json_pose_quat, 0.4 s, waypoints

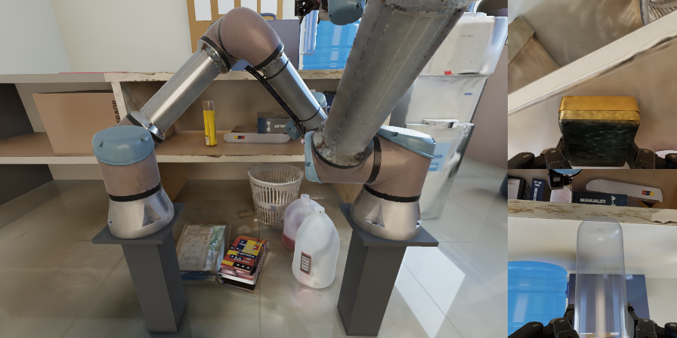R 403 -163 518, 95 9 -31, -9 100 0, 53. L 590 -315 22, 56 -33 -76, 50 87 -1, 59. Camera -461 3 333, 92 3 -38, 2 -100 -1
{"right": {"position": [0.403, -0.163, 0.518], "rotation": [0.586, -0.036, 0.809, 0.029], "gripper": 0.053}, "left": {"position": [0.590, -0.315, 0.022], "rotation": [0.334, 0.240, 0.907, -0.095], "gripper": 0.059}}

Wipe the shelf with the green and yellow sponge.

{"right": {"gripper": 0.014}, "left": {"position": [0.590, -0.274, 0.018], "rotation": [0.335, 0.213, 0.914, -0.081], "gripper": 0.019}}
